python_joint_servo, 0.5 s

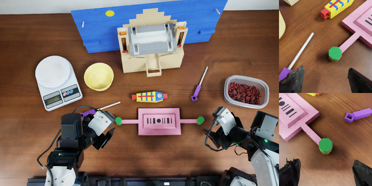R joints -24 58 18 -30 -42 -60, 209 -216 62, 50 50 -70, 71 -71 0, 64. L joints -2 45 13 -18 25 34, 215 167 68, 56 -44 -70, -66 -75 -6, 64. Camera 29 38 895, 35 1 -94, -1 -100 -1
right.servo_j([-0.418, 1.013, 0.321, -0.530, -0.728, -1.044])
right.gripper.move(0.064)
left.servo_j([-0.038, 0.788, 0.228, -0.314, 0.441, 0.589])
left.gripper.move(0.064)

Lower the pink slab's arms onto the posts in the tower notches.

left.servo_j([-0.063, 0.840, 0.217, -0.279, 0.483, 0.582])
